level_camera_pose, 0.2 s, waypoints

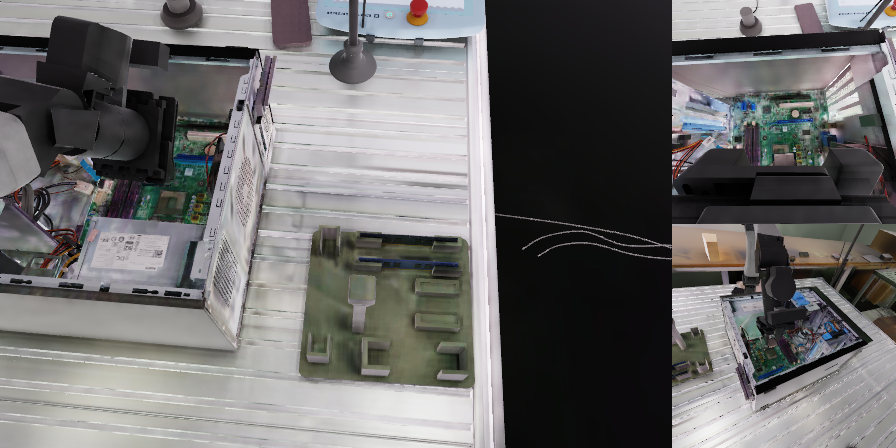R -243 565 361, 7 85 52, 99 1 -15, 36. Camera 676, -2 89 45, 100 2 0
R439641340507585552599501485036

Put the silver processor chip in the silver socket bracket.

R439648341507584554599502483032
